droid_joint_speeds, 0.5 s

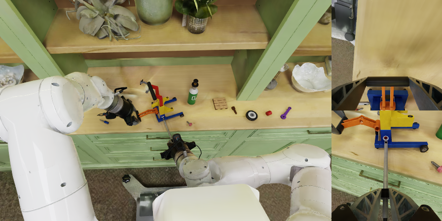R joints -40 -52 -5 -130 91 8 -80, 365 9 33, 68 19 -71, 29 -96 2, 14. L joints -30 -78 93 -80 72 15 39, 500 170 47, 13 -41 -90, 96 29 0, 60. Camera 85 53 809, 50 -2 -87, -5 -100 0

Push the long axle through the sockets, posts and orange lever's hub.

[0.00, 0.00, 0.00, 0.00, 0.00, 0.00, 0.00, 1.00, 0.05, -0.03, -0.03, 0.03, -0.02, -0.02, -0.02, 0.79]
